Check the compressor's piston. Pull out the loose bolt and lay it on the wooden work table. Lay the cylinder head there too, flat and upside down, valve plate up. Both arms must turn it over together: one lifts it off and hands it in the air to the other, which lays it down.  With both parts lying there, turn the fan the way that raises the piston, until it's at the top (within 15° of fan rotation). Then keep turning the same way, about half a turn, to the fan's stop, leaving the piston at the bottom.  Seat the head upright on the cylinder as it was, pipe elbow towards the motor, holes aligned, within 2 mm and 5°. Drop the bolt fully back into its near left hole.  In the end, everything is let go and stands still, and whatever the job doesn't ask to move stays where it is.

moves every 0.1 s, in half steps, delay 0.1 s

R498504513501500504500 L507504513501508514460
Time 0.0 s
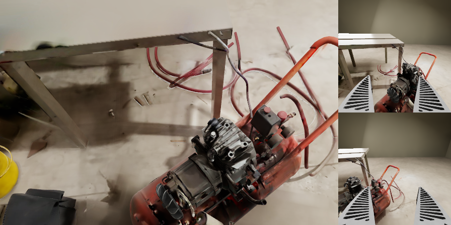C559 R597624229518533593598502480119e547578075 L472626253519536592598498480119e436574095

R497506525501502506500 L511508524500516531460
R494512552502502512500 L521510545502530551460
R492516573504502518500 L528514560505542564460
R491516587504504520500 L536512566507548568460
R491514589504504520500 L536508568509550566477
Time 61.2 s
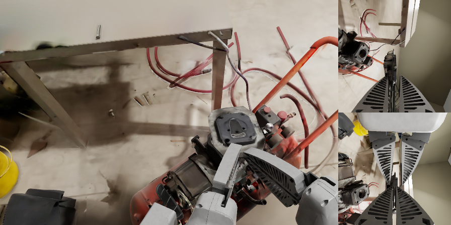C559 R526626302444530577496406533004e634563188 L520625300538531587498406534027e453623150

R499498504493502497496 L479486455
R501500506489504496496 L471484445501500504500
R500496512478510492496 L462490473502502512500
R503500514465514491496 L456498503504502518500
R500496518459518488496 L458494533507502523500
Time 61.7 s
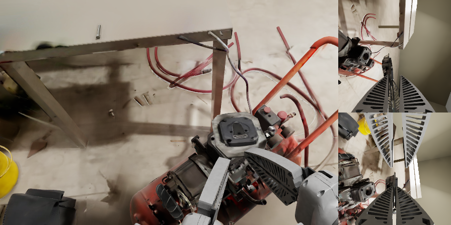C559 R527629303451546574495414550004e631559194 L511622294535532588505406533027e447621146

R502498522455524487496 L457494549507502527500
R502498522455526491496 L455494560508502529500
R502504520454528495496e429480571 L455494560508502531500
R504508518455532501496e425492564 L453494560506504531500
R502516512454534505496 L453496560506504529500
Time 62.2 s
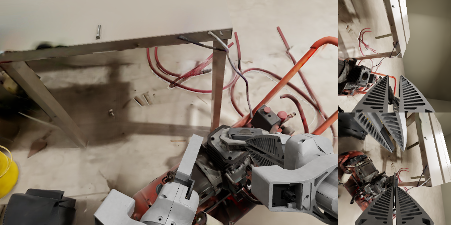C559 R528629308469574559506439579004e619552209 L500622306529535589527408528027e440622157

R503520505457538509496 L455494562506504529500
R500510510464540511496 L453496560506502529500
R498514502466544515496 L451492561506502529500
R498514500469546518496 L451494561504504530500
R500518500471548520497 L449494563504504532500
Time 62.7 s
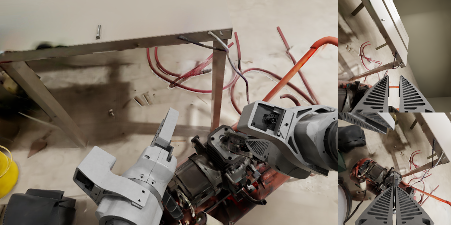C559 R529631311478589539547474585004e599554220 L487621322521538590552418523027e431618174

R502520498471550520497 L449494561504504532500e477478558
R499522494472548522497 L447494562502502532500e480476555
R496522493474548524496e456520507 L451494561502502530500
R496522493478550525496e472524502 L451494561502504530500
R500514500482550524497 L451494561502506530500
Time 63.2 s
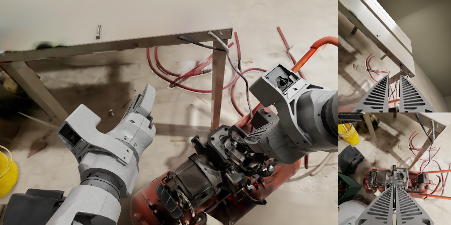C559 R529633312475592531582504556004e588561222 L474621338512541590573435520027e425611188

R502520498483550526497 L451494561502504530500
R498526492483548530497 L451494561502504530500
R497526496486548531496e544556475 L451492561500506531500
R502526500486550531496e559554468 L449492561500504531500
R505520507493550534497 L449490563500504529500e496462552
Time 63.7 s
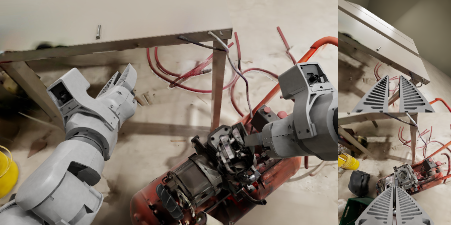C559 R529636312466589532594529519004e590572218 L463621351505543590587454517027e420602200

R505522505497548535496 L449492561498504529500e498460551
R500530498498546539497 L451492561498506529500
R499534496500544541497e561580417 L449490561498506529500
R497538496506544542496e556580403 L445490560498504529500
R500534498510544541497 L447488562498504529500
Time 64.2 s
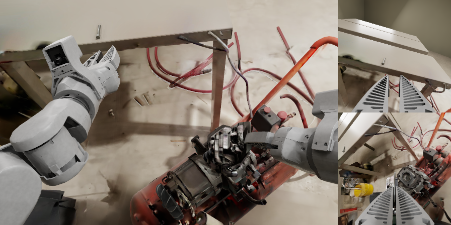C559 R529641314456576548579558482004e604591201 L451621366498546589597479513027e419591213

R502536498514544538497 L452490558499502525500
R497540495517544535497 L456492556498502521500
R494542491521544535497 L467502549499502515500
R494542491525544532497 L472504544500502510500
R492540491527544531497 L483512540
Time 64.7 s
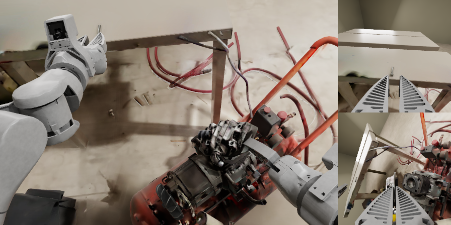C559 R531649316462551577548582469004e603611175 L441623379491547588599498510027e421580224

R487540488529542533497 L489516539500500502500
R490544490529540533497 L497520535
R494544491531538533497 L499520535
R493544493531534531497e360520463 L501516526
R491544494530530529497e356502492 L500510520
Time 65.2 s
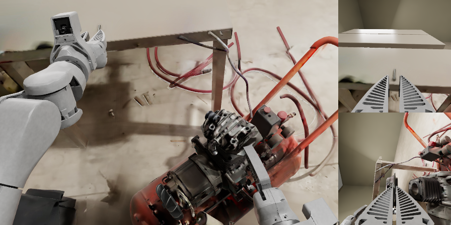C559 R532658316484518597514598484004e580623158 L439629388491547588599501510027e427576230

R491554498520520520497 L502504512
R490562500510510510497 L503500504
R493542507505502505497
R492524510
R494502509
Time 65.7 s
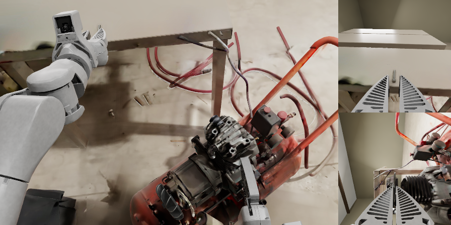C559 R532673316495506600501600494004e558622161 L439630390491546588599500510027e429575232

R495490505
R497482505
R497484505
R497486505
R496486503
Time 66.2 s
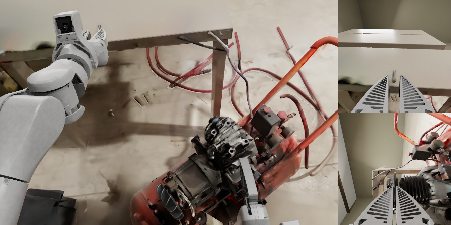C559 R531674316495506600501600494004e557621163 L439630390491546588599500510027e429575232

R498490502
R500494502
hold
hold
hold
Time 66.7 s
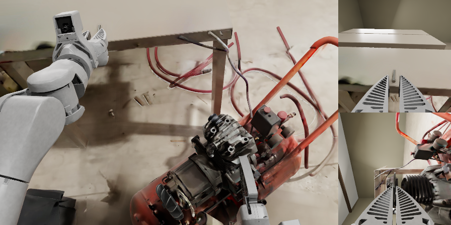C559 R531673317495505600500600495004e556621163 L439630390491546588599500510027e429575232

hold
R500502500
R500504498
R500506498
R500508498500498500497
R500510498
R502510498500496500497
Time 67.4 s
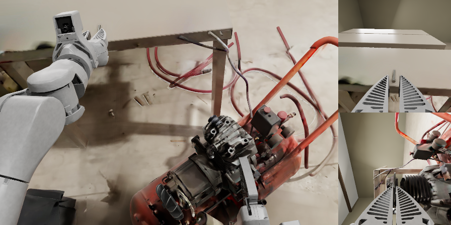C559 R531674316494505600500600495004e556621164 L439630390491546588599500510027e429575232

R502508498
R502506498
R502506498
hold
hold
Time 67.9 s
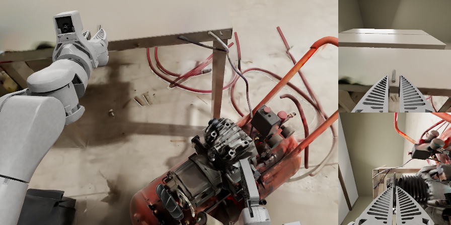C559 R532676316493505600500600495004e557621164 L439630390491546588599500510027e429575232

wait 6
R498502500
hold
R498502500
R500504500
R500506500
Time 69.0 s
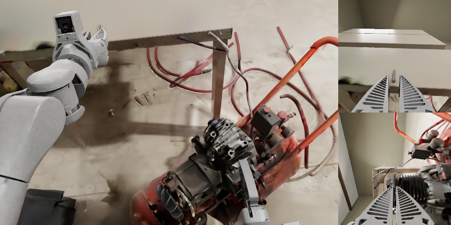C559 R531677316493505600500600495004e556620165 L439630390491546588599500510027e429575232

R500508500
R500508500
R500510500
R500510500
R500512498
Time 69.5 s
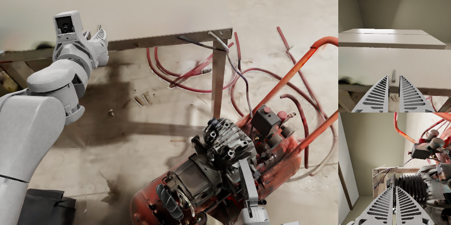C559 R531677316492504600500600496004e555620166 L439630390491546588599500510027e429575232

R500514498
R500514498
R500514498
R502512498
R502510498
